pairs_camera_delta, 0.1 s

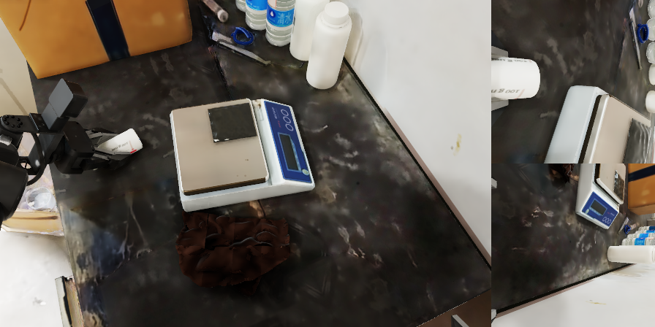R 319 184 594, -28 -39 88, 94 -30 16, 107. L -246 -28 844, 60 0 80, 56 72 -42, 43. Camera 742, 0 -49 -87

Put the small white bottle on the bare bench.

L: position x=-1 y=-1 z=+0 rotation rx=+0.0 ry=-0.3 rz=+0.2 grip=+39
